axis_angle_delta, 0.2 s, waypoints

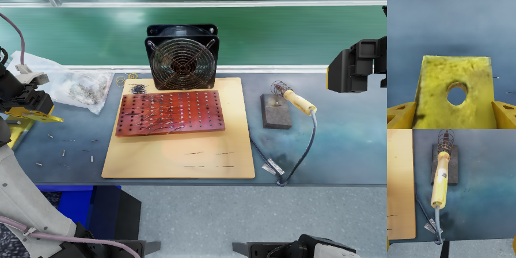R 275 -280 311, 49 -3 -87, -4 -100 1, 94. L 353 459 92, -12 -5 -99, 1 -100 5, 54. Camera 51 -1 553, 48 2 -88, 1 -100 -1

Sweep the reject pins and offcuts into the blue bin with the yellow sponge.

right position: 0.0 0.0 0.0
left position: 1.1 1.7 1.2; rotation: 0.94 -0.33 0.11 4.1; gripper: 1.3
